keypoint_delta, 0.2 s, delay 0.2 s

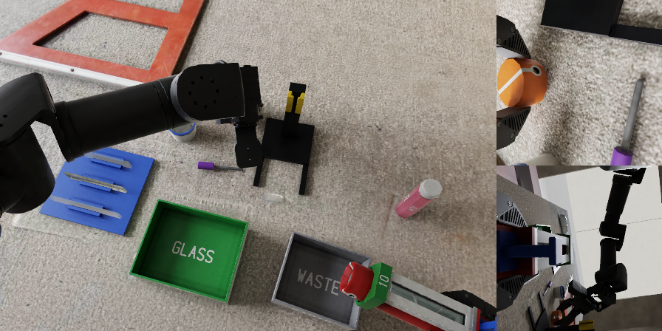R 291 637 28, -92 2 38, 38 15 91, 52. L -33 735 472, -6 85 53, -99 1 -12, 62. Camera 761, 0 91 41, 100 0 0

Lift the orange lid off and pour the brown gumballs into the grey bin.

R498477502508546511500542483 L500501501484500496515500500
